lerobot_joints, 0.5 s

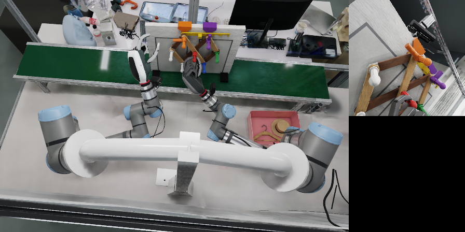R joints 34 -52 96 -152 -74 118, 661 -30 474, 92 -8 38, -6 94 34, 13, tips -36 114 196, -34 144 198, -24 122 123, -46 121 109, -64 115 91. L joints -30 -119 -116 -87 25 -195, 595 181 673, 53 -64 56, 33 76 56, 50, tips 39 98 200, 35 162 201, 26 121 119, 47 120 105, 66 113 87. Camera -203 24 1623, 40 3 -92, 8 -100 0
{"right_j1.pos": 33.6, "right_j2.pos": -52.2, "right_j3.pos": 95.5, "right_j4.pos": -152.4, "right_j5.pos": -74.5, "right_j6.pos": 118.1, "right_grip.pos": 14, "right_thumb_x.pos": -36.2, "right_thumb_y.pos": 114.2, "right_thumb_z.pos": 196.1, "right_index_x.pos": -34.4, "right_index_y.pos": 144.1, "right_index_z.pos": 197.5, "right_middle_x.pos": -24.4, "right_middle_y.pos": 121.6, "right_middle_z.pos": 123.2, "right_ring_x.pos": -45.5, "right_ring_y.pos": 121.0, "right_ring_z.pos": 108.8, "right_little_x.pos": -63.9, "right_little_y.pos": 115.1, "right_little_z.pos": 90.5, "left_j1.pos": -30.1, "left_j2.pos": -119.1, "left_j3.pos": -116.3, "left_j4.pos": -86.9, "left_j5.pos": 25.1, "left_j6.pos": -195.2, "left_grip.pos": 51, "left_thumb_x.pos": 38.9, "left_thumb_y.pos": 98.3, "left_thumb_z.pos": 199.8, "left_index_x.pos": 34.9, "left_index_y.pos": 161.8, "left_index_z.pos": 201.0, "left_middle_x.pos": 26.2, "left_middle_y.pos": 121.0, "left_middle_z.pos": 119.5, "left_ring_x.pos": 47.4, "left_ring_y.pos": 119.9, "left_ring_z.pos": 105.2, "left_little_x.pos": 65.7, "left_little_y.pos": 113.3, "left_little_z.pos": 87.3}

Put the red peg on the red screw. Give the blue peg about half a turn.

{"right_j1.pos": 27.2, "right_j2.pos": -39.4, "right_j3.pos": 72.8, "right_j4.pos": -107.9, "right_j5.pos": -55.3, "right_j6.pos": 113.8, "right_grip.pos": 0, "right_thumb_x.pos": -36.1, "right_thumb_y.pos": 113.4, "right_thumb_z.pos": 196.6, "right_index_x.pos": -34.4, "right_index_y.pos": 144.0, "right_index_z.pos": 197.5, "right_middle_x.pos": -24.3, "right_middle_y.pos": 121.6, "right_middle_z.pos": 123.1, "right_ring_x.pos": -45.5, "right_ring_y.pos": 121.0, "right_ring_z.pos": 108.8, "right_little_x.pos": -64.0, "right_little_y.pos": 115.0, "right_little_z.pos": 90.7, "left_j1.pos": -30.1, "left_j2.pos": -119.1, "left_j3.pos": -116.3, "left_j4.pos": -86.9, "left_j5.pos": 25.1, "left_j6.pos": -195.2, "left_grip.pos": 60, "left_thumb_x.pos": 38.9, "left_thumb_y.pos": 98.3, "left_thumb_z.pos": 199.8, "left_index_x.pos": 34.9, "left_index_y.pos": 161.7, "left_index_z.pos": 201.0, "left_middle_x.pos": 26.1, "left_middle_y.pos": 121.0, "left_middle_z.pos": 119.4, "left_ring_x.pos": 47.4, "left_ring_y.pos": 119.9, "left_ring_z.pos": 105.2, "left_little_x.pos": 65.7, "left_little_y.pos": 113.3, "left_little_z.pos": 87.2}
